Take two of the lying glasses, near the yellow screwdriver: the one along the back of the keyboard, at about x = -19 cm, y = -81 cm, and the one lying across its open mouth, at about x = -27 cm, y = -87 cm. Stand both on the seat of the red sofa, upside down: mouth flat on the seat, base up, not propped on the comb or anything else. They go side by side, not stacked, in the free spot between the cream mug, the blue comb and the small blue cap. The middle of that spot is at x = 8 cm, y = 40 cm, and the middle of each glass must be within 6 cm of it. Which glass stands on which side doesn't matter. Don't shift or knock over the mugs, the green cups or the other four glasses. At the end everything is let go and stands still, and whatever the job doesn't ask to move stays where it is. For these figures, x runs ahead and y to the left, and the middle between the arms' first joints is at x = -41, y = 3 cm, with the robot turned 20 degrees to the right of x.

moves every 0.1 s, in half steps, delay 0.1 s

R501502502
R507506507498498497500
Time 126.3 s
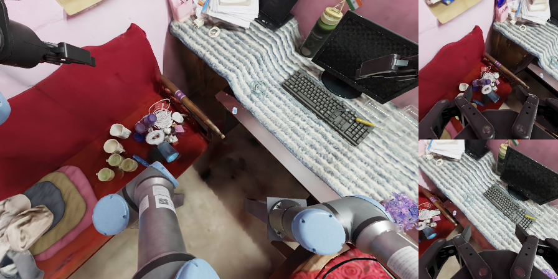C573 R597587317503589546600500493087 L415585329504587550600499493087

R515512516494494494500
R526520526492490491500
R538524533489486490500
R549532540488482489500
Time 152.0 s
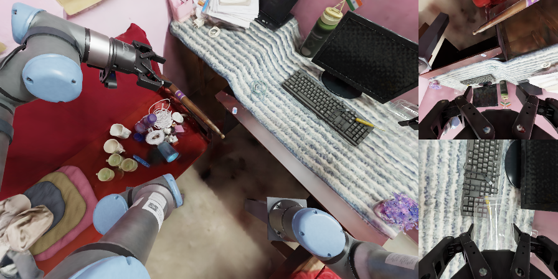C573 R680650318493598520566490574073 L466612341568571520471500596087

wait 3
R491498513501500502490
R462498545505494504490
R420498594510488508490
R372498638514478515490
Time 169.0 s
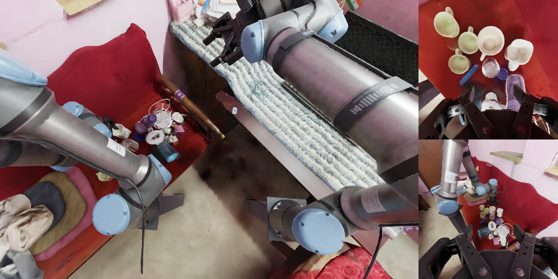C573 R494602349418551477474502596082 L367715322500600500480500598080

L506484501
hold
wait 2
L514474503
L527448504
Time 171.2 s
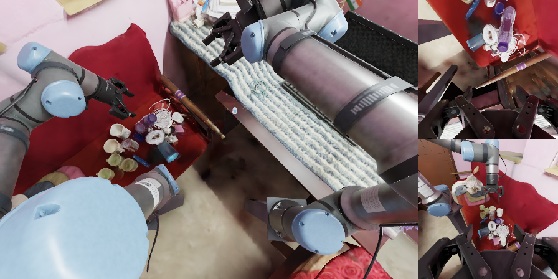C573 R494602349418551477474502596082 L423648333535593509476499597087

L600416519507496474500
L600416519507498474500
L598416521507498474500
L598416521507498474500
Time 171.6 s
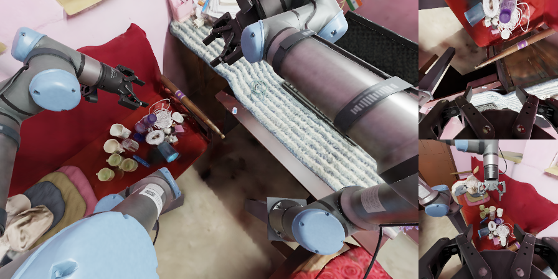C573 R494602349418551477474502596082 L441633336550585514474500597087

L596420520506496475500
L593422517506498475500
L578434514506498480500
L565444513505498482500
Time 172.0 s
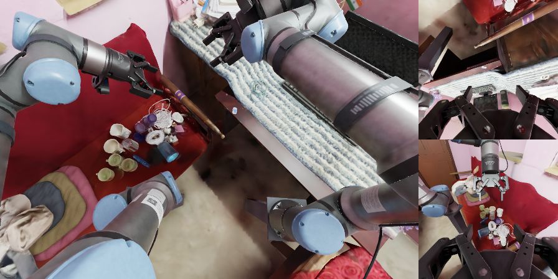C573 R494602349418551477474502596082 L458619339563576518472500596087

L543462508502498489500
L532472506502500492500
L515486502
L507492503
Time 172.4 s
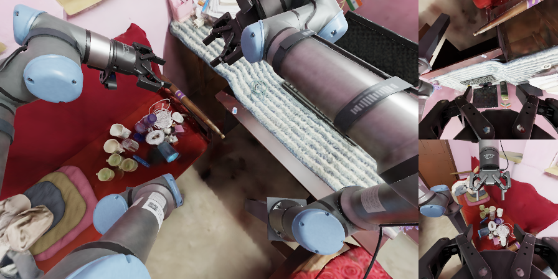C573 R494602349418551477474502596082 L466613341568571520472501596087

hold
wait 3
R509504506502500499500
R531518523508502495500
R568538544518504491500
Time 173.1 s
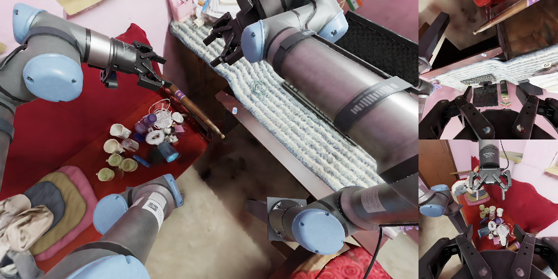C573 R495603350418552477474501596082 L466612341568570520472500596087

R609558563529508486500
R650574575536510482500
R687588582542510476500
R725598582543510468500
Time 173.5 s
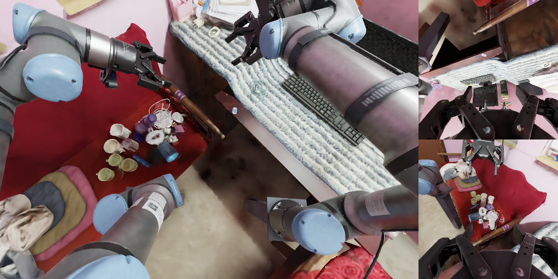C573 R516614361422563492478485596082 L466612341568570520472500596087

R759606572544508460500
R788608554542508454500
R690570526526504470500
R702568509524502466500
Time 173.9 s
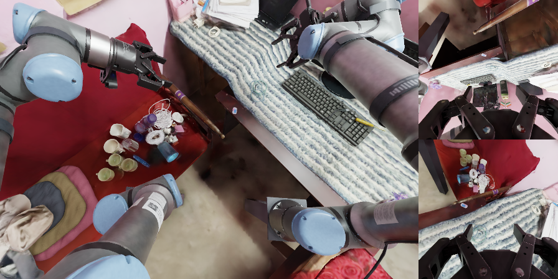C573 R562632374440579514477466591082 L466612341568570520472500596087

R742576489523500457500
R716566489519500462500
R713560466513500461500
R739562440510498456500
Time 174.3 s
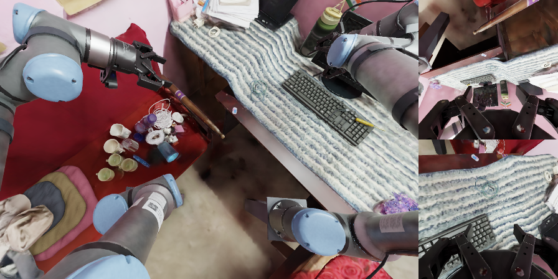C573 R600644372459588525468461586082 L466612341568570520472500596087

R713554443509500461500
R699550426502498463500
R712550401498498459500
R687542410496498464500
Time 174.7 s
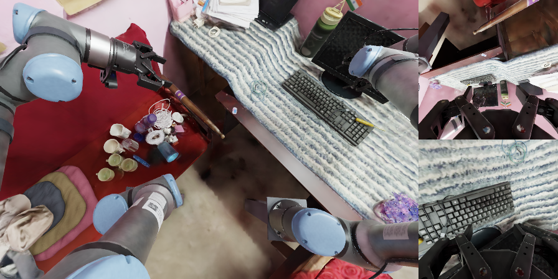C573 R639653361482594529458467585082 L466612341568570520472500596087

R663534402491498468500
R665532383489496467500
R710540338483496459500
R669532348481496467500
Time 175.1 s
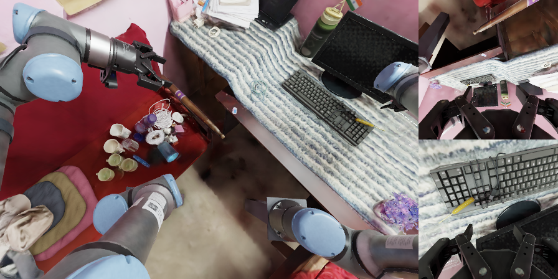C573 R674661340505597523451482585082 L466612341568570520472500596087

R629524368484498475500
R590516400487498482500
R553508438491498489500
R521504473495500496500
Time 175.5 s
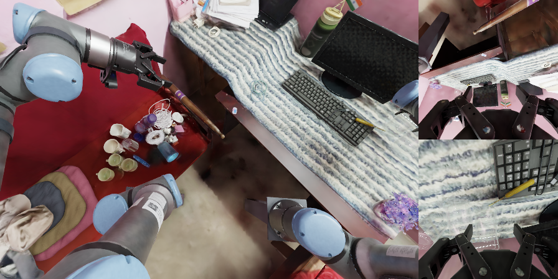C573 R696665318520597514448499585082 L466612341568570520472500596087

R505502492
hold
hold
hold
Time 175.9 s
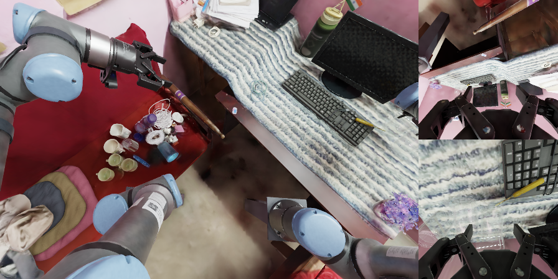C573 R698665315520597512448500585082 L466612341568570520472500596087

R502504503499500503500
R506508506
R512514511497500507500
R514518515494500509500
R518520517493500511500
R517520515495500510500
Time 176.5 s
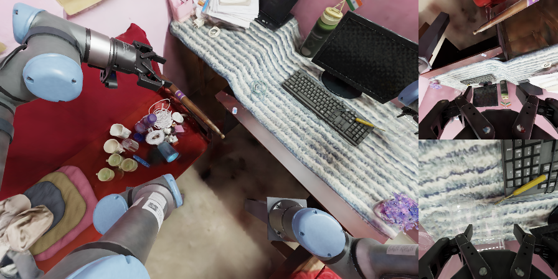C573 R700668317516598510448500585082 L466612341568570520472500596087

R517520515495500510500
R515520516494500509500
R514522515494500509495
R512524511495500508495
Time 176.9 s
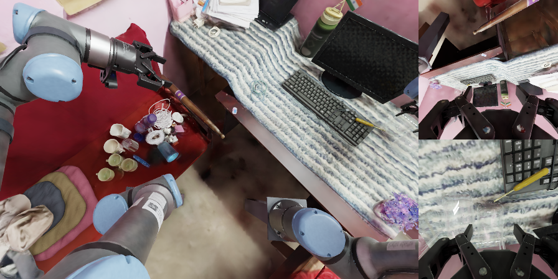C573 R703671320510599506448500585082 L466612341568570520472500596087

R509526506498500504495
R505526504
R504520502
R501520502
